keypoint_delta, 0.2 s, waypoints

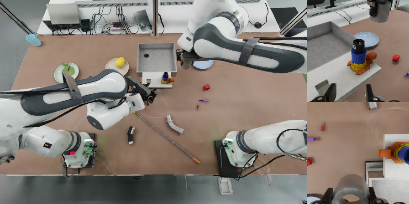R 172 572 439, 2 100 4, -100 2 -2, 50. L -15 618 313, 53 53 66, 78 0 -63, 42. Camera 937, -1 94 35, 100 1 0

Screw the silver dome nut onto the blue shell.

R461481484454502494535499486 L500500500496500503503500497
